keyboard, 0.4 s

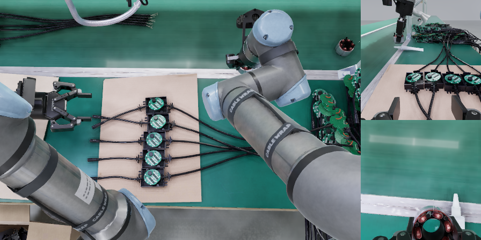R 170 896 492, -2 97 25, 100 0 7, 47. L -273 878 357, 96 26 7, 7 0 -100, 68. Camera 973, -2 94 34, 100 2 0

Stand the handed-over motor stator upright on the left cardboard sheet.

R> a101 r5 s46 x40 L> d58 f5 w8 x1
